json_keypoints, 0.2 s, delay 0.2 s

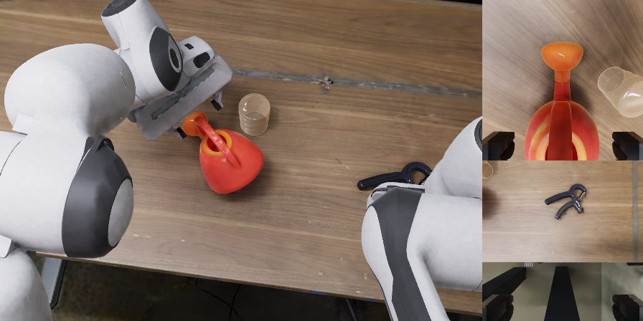R 332 -250 325, 1 -2 -100, 0 -100 2, 78. L 571 135 132, -19 -41 -89, 70 -69 17, 76. Camera 25 -15 1135, 42 5 -91, 13 -99 0
{"right": {"points": [330.4, -248.2, 444.8, 332.2, -201.4, 324.0, 332.0, -299.0, 325.7]}, "left": {"points": [593.1, 185.1, 238.9, 604.8, 102.1, 140.4, 536.8, 168.5, 123.7]}}

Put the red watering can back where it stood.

{"left": {"points": [586.0, 180.0, 234.2, 591.3, 107.1, 132.6, 541.0, 156.0, 119.8]}}
